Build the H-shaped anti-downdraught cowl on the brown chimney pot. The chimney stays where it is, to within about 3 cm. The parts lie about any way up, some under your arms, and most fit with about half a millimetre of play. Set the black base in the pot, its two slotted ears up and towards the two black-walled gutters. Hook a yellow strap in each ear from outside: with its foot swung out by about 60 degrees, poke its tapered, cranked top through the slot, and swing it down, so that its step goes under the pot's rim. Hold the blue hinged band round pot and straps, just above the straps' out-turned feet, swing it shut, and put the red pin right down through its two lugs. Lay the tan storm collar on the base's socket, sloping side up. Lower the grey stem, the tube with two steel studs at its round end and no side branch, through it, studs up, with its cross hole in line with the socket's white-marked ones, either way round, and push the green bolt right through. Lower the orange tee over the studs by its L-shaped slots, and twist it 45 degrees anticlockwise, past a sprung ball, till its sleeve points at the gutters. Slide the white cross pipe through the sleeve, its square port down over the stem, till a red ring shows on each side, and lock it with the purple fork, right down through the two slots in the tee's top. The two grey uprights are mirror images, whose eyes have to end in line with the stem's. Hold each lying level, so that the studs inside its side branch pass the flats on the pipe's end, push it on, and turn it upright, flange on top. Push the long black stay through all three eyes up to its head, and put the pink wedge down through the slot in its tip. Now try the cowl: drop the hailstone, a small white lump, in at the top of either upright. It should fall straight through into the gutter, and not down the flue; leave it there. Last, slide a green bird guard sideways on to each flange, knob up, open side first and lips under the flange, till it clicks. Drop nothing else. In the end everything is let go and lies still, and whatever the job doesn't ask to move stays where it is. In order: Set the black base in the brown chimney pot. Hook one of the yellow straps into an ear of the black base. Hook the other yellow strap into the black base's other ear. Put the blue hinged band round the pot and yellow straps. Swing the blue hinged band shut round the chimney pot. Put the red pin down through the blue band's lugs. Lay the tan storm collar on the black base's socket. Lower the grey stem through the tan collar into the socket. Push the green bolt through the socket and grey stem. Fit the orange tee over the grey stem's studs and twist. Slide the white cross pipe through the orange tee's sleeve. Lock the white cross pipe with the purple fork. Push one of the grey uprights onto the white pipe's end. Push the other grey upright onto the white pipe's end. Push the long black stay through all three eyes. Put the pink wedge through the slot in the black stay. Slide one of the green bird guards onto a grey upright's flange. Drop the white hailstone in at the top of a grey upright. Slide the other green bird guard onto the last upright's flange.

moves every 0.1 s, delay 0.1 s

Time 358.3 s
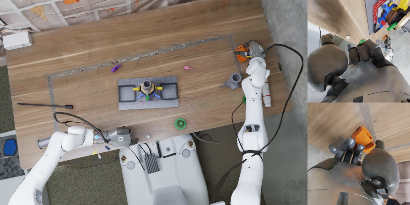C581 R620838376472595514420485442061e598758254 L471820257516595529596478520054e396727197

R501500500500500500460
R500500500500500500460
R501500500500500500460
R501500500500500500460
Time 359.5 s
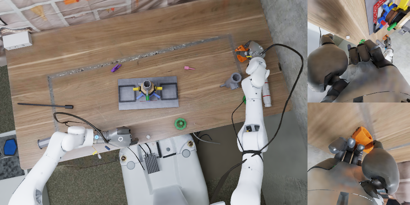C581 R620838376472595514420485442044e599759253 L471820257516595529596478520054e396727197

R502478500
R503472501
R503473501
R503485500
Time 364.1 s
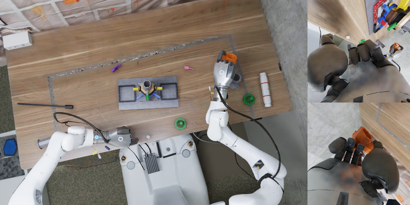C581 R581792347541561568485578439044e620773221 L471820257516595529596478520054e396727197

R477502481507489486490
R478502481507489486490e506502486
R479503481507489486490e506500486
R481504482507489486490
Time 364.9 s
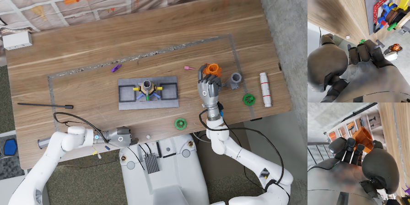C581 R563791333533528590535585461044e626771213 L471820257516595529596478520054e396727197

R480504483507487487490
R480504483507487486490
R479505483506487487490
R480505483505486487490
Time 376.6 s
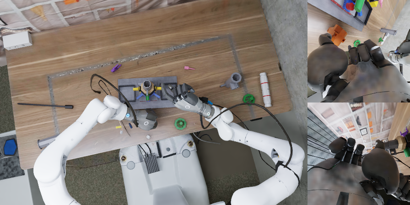C581 R518776316450515586543590509060e629748236 L494818283514586549597499474064e415724229

R504486517486507511500
R504487517487507511500
R504491518486507511500
R503493516487506511500
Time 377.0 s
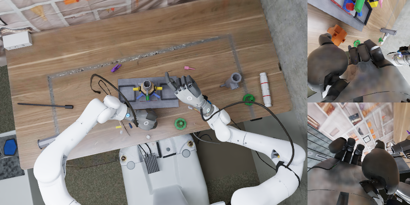C581 R521771324457525587528595486060e629748236 L494818283514586549597499474064e415724229

R501495509492504507500e498506498
R500497507494503506500e498507498
R501499509493503507500
R501499509493503506500
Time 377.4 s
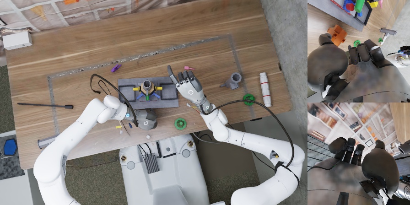C581 R522770328460532586517595472060e628749236 L494818283514586549597499474064e415724229

R500497507495502505500
R500498504497502503500
R500499504496502503500
R500501505495502504500
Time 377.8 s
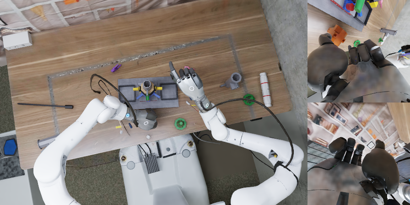C581 R523770331461536585511593465060e628749236 L494818283514586549597499474064e415724229

R501500507495502505500
R500500505497501503500
R499499501
hold
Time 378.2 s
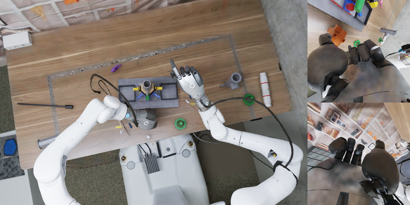C581 R523770333461539583506591460060e627750237 L494818283514586549597499474064e416724229

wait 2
L500506500495503502500
L500511500490505504500
L501516501487505505500
L499517503488504505500
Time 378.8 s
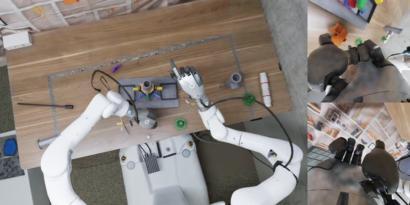C581 R523770333461539583506591460060e627750237 L495820283513591540595500469064e422725234

L498513503492503503500
L498512502496501501500
L498511502
L501510500
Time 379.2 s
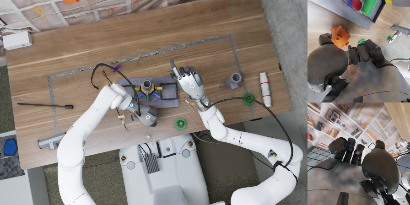C581 R523770333461539583506591460060e627750237 L494825284512594531594500466064e432727240

L502508499
L501505499
L501506499499500501495
L501507500499500501495
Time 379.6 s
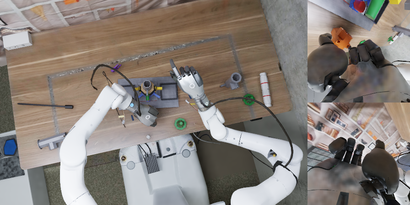C581 R523770333461539583506591460060e627750237 L494828284511594531594500466064e433728240

L502507499
L500504499
L501502499
hold
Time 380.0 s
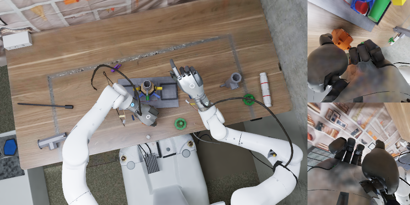C581 R523770333461539583506591460060e627750237 L494830285510595531594500467062e435729241

L501500498
L501500498
L501500498
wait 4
L501500499500501500460
L501500499500501500460
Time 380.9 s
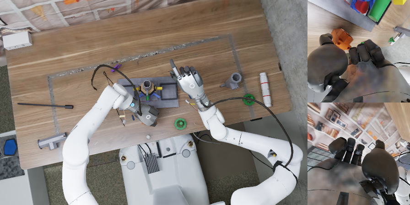C581 R523770333461539583506591460060e627750237 L494830284511595531594500466052e435730241

L501500500500500499461
L500500500500500500461
L500500500500500500461
hold
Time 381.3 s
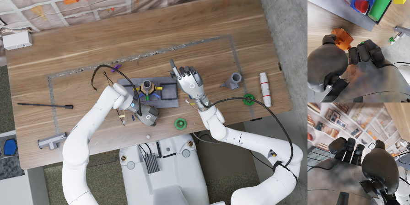C581 R523770333461539583506591460060e627750237 L495830284511595530594500466042e435729241

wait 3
L500489500
L500478500
L500472502
L501473503
L501484502
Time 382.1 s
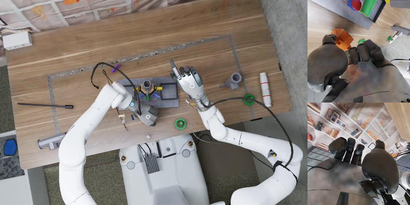C581 R523770333461539583506591460060e627750237 L494823284511595530594500466042e433726241

L501493501
hold
hold
hold
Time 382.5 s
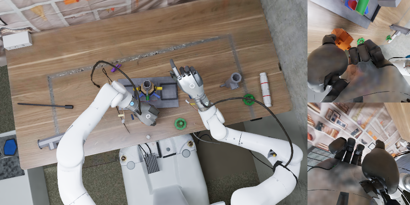C581 R523770333461539583506591460060e627750237 L494820284511595530594500466042e430723239

hold
L502488497504496498490
L504476492508493495490
L505467491510491494490
L508464491511489493490
L508464493510487493490
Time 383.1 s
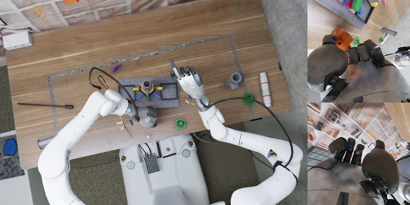C581 R523770333461539583506591460060e627750237 L495811282512590541598497478042e418721231

L506466495509487494490
L505470500508486495490
L503472505507485495490
L502474509505484495490
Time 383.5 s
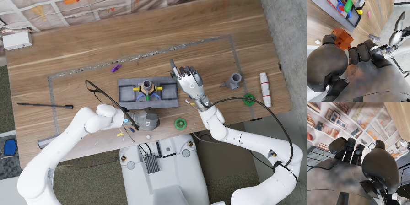C581 R523770333461539583506591460060e627750237 L497799282508584554600491499042e405719218

L501475510504483496490
L501476513502483496490
L501476514501483496490
L499476517500483497490
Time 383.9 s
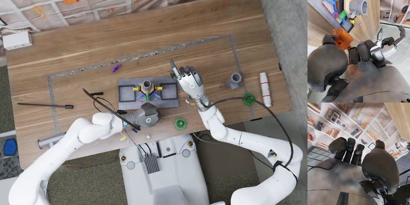C581 R523770333461539583506591460060e627750237 L497789287499582558596485523042e401718210

L499476518498483498490
L499476520496483498490
L499476522495484498490e504498508
L497479527494485499490e508497515
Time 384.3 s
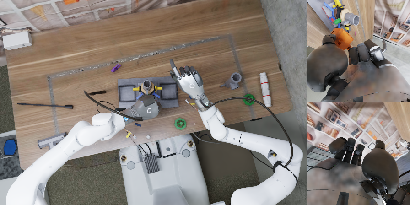C581 R523770333461539583506591460060e627750237 L496780294488585551587484547042e401716210

L496481534492485499490
L494483538491486499490
L493485539491488500490
L493490532494491500490
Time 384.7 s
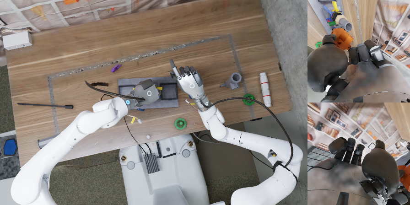C581 R523770333461539583506591460060e627750237 L495773305481591536576490565042e405714218

L494494527495494501490
L494498523494495501490
L495498521495496500490
L494499518496496500490
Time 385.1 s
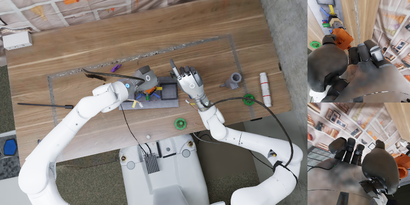C581 R523770333461539583506591460060e627750237 L494771315478594527570496571042e411711225

L496500514497497501490
L498504508
L499507503e502507502
L499510501
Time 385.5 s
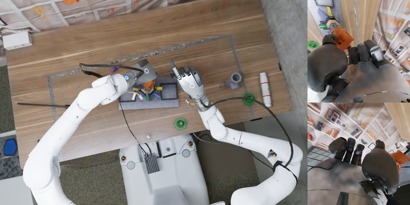C581 R523770333461539583506591460060e627750237 L492771319476594523568499574042e415711229

L501509501
L501507502
L501506502
L501504501
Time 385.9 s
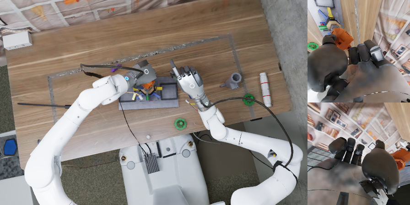C581 R523770333461539583506591460060e627750237 L492774320476594523568499574042e415713229

L501502500
L501501500
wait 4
L502504500499501500490
L503506500499502499490
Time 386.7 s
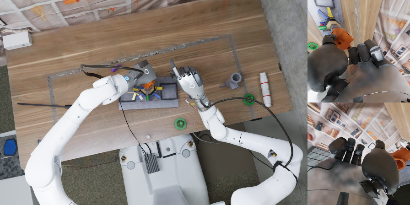C581 R523770333461539583506591460060e627750237 L492775320476595523568499573042e415713229

L501504500
L499502501
hold
hold
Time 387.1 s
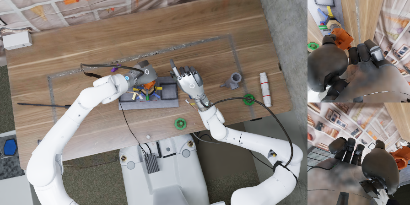C581 R523770333461539583506591460060e627750237 L493776320478595522569499573042e416714230

L500502500
L499504500
L499505500
L499505500
L499505500
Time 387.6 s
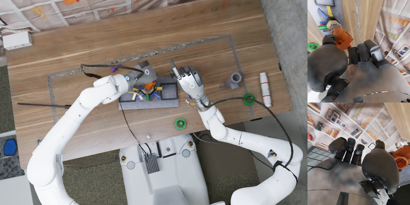C581 R523770333461539583506591460060e627750237 L493778320478595522569499572042e416714230

L499505500
L500503500
hold
hold
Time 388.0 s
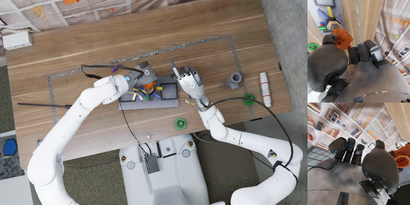C581 R523770333461539583506591460060e627750237 L493779320478595522569499572042e416715230

hold
L500503500
L500506500
L500508500
L500508500
L500508500
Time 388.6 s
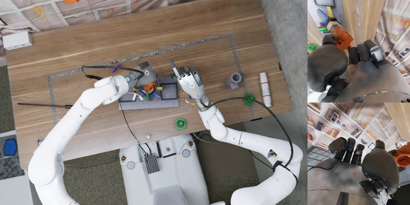C581 R523770333461539583506591460060e627750237 L493781320478595522569499572042e416716230

L500508500
L500505500
hold
hold
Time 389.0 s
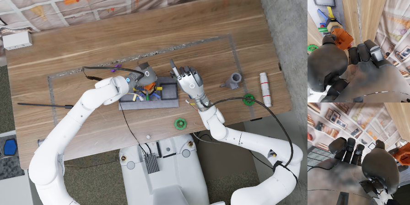C581 R523770333461539583506591460060e627750237 L493783320478595522569499572042e416717230

hold
L500500500500495501490
L500500500500490501490
L500500499500487501490
L499500498500485500490
L500501498500485500490
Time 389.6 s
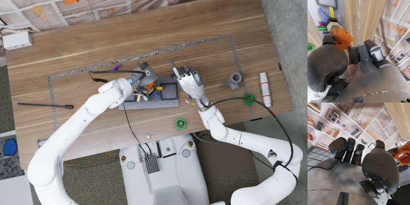C581 R523770333461539583506591460060e627750237 L493783320474595519558500582042e414717229

L500501498500486500490
L500501498500486500490
L500500498500485500490
L500500498500485500490
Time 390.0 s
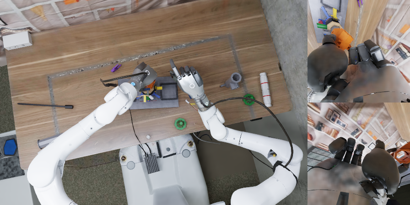C581 R523770333461539583506591460060e627750237 L493783320470595513539500592042e414719228

L501500498500486500490
L501501498500486500490
L501501498500486500490
L501500498500488500490
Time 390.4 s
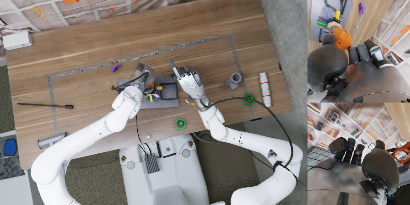C581 R523770333461539583506591460060e627750237 L493783319469595506519500598042e416720230

L501500498500489500490
L501500499500491501490
L501500499500493501490
L500500499500495500490e506504504
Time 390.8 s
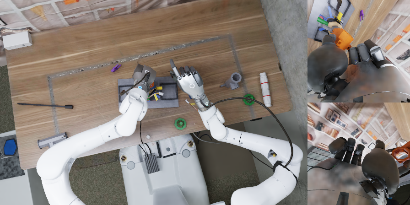C581 R523770333461539583506591460060e627750237 L493783319468595502504500600042e420721233

L500500499500495500490e505504504
L500500499499494500490
L500500500500494500490
L500499500500496500490
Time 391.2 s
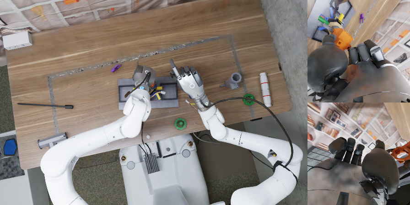C581 R523770333461539583506591460060e627750237 L493783319468595499497500600042e422722235

hold
hold
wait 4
L500500501500500500514
L500501502
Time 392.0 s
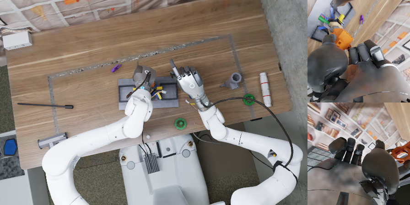C581 R523770333461539583506591460061e627750237 L493783319467595498494500600042e423722235

L500501503500500500509
L500500503
L500500502500500500506
L500500502500500500507
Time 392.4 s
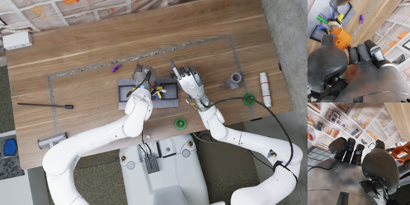C581 R523770333461539583506591460061e627750237 L493783320467594498494500600050e424722236

L501500501500500499510
L501500500500500499508
L500501500500500500505
hold
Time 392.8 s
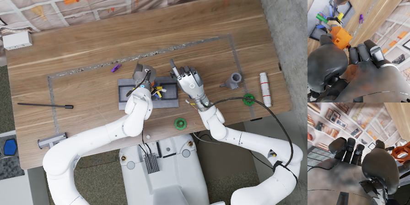C581 R523770333461539583506591460061e627750237 L494783320468595498494500600060e424722236

hold
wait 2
R513506497498503503500 L499490497
R527512494496506506500 L499480494
R524512495496505505500 L500480496
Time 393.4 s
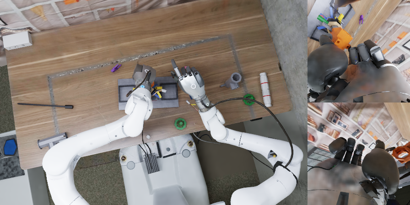C581 R526771333462539584501591458061e628750236 L493781319467594497494501600060e423721236

R524512494496505505492 L500478495
R529512494496506506492 L499476491499501500500
R534517492495508506500 L499470492
R534516492494508507500e510506478 L498478487497505500500
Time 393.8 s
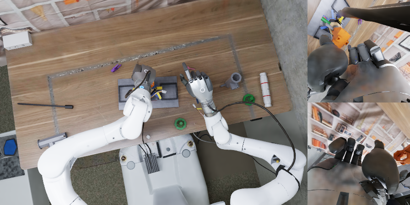C581 R537777330465541584490588453054e631751231 L493773316467594497495501600060e422716235

R533515491494507507500e510506477 L498489482494508501500
R535515492494508507500 L496493481493509502500
R535515492494508507500 L497496481493510502500e490487491
R534515492494508507500 L497499481494510501500e489488490
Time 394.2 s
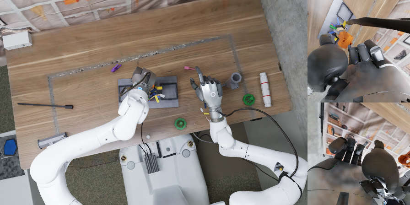C581 R550783327470545584476582448054e634752223 L492769309465593492505510599060e418712232

R534514492494508506500e508503477 L496501482494510501500
R533514492494508507500e507507472 L496505481493510501500
R535515491493509507500 L496506481494510500500
R535516491493509507500 L496507481494510499500
